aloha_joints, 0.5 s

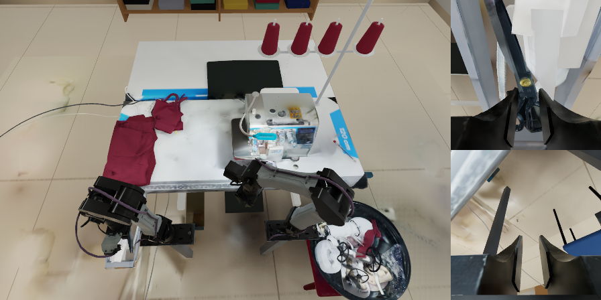R joints 55 82 48 -57 6 95, 109 -62 56, 8 -8 -99, -64 -77 1, 24. L joints 74 93 31 -31 -11 -109, 57 442 -44, -19 0 -98, -4 100 1, 28. Camera -179 42 971, 51 -3 -86, -4 -100 2
[1.289, 1.621, 0.545, -0.549, -0.190, -1.899, 0.33, 0.966, 1.424, 0.835, -1.003, 0.106, 1.664, 0.27]

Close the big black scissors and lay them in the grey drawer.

[1.294, 1.627, 0.537, -0.530, -0.187, -1.882, 0.00, 0.966, 1.424, 0.835, -1.003, 0.106, 1.664, 0.28]
